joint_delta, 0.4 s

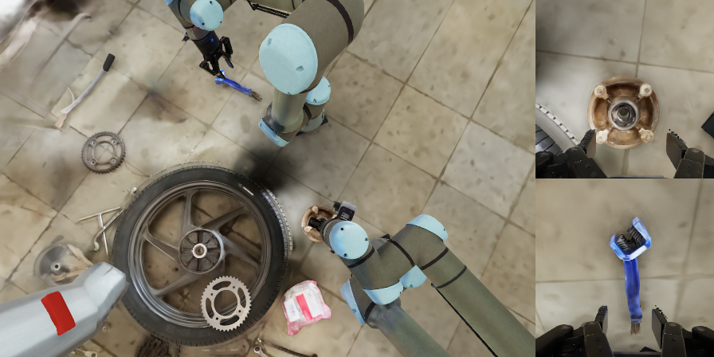R joints 21 -93 122 -94 -94 -187, 216 -540 115, -22 37 -90, -87 -50 0, 48. L joints 12 -131 142 -105 -95 -118, 151 114 150, -8 -7 -99, -64 77 0, 73. Camera 326 48 1091, -8 -17 -98, -91 43 0

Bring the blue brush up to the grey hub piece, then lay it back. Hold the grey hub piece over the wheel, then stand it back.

R510542533420471441499 L482521554415486460501
